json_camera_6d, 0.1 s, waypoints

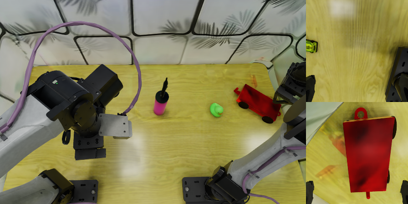R 442 -37 671, -4 38 92, -61 72 -32, 89. L -153 90 530, -6 41 91, 10 91 -40, 89. Camera 700, 5 -40 -91
{"right": {"position": [0.442, -0.037, 0.671], "rotation": [0.791, 0.577, -0.206, -0.611, 0.722, -0.324], "gripper": 0.089}, "left": {"position": [-0.153, 0.090, 0.530], "rotation": [0.993, -0.072, 0.096, 0.105, 0.911, -0.400], "gripper": 0.089}}

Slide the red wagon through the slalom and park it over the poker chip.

{"right": {"position": [0.435, -0.037, 0.647], "rotation": [0.792, 0.574, -0.208, -0.607, 0.706, -0.364], "gripper": 0.090}, "left": {"position": [-0.153, 0.090, 0.530], "rotation": [0.992, -0.073, 0.102, 0.107, 0.912, -0.396], "gripper": 0.090}}
